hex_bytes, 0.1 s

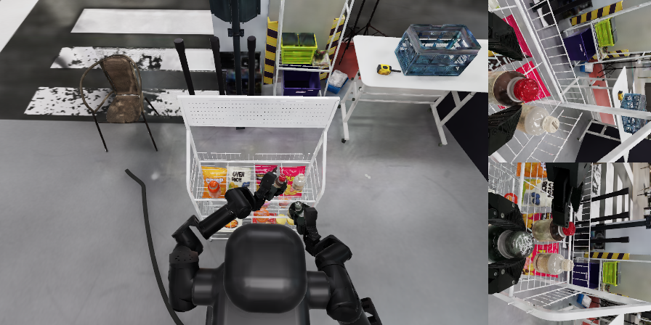R 249 1201 474, -7 51 86, 100 0 8, 35. L 171 1227 629, 49 50 71, 82 0 -57, 66. Camera 1362, -1 86 51, 100 1 0

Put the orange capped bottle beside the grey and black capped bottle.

81C7B2851800800800D8E7DF78A78083C7FF7E54B5
